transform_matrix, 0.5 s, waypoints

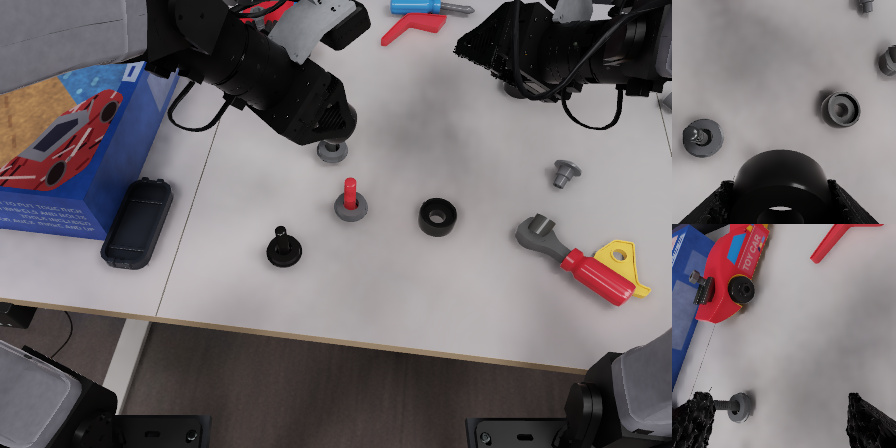R 404 -162 135, 59 60 -54, 18 -75 -63, 65. L 301 8 149, 24 -58 -77, -78 -59 20, 44. Camera -84 -3 555, 53 1 -85, 1 -100 -1
right matrix: 0.787 0.182 0.589 0.404 -0.274 -0.753 0.598 -0.162 0.552 -0.632 -0.543 0.135; gripper: 0.065
left matrix: 0.574 -0.782 0.244 0.301 -0.557 -0.591 -0.584 0.008 0.601 0.199 -0.774 0.149; gripper: 0.044

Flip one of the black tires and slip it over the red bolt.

right matrix: 0.864 0.225 0.450 0.434 0.046 -0.926 0.374 -0.210 0.501 -0.303 -0.811 0.105; gripper: 0.066
left matrix: 0.564 -0.823 0.072 0.284 -0.798 -0.565 -0.211 0.017 0.214 0.061 -0.975 0.132; gripper: 0.000
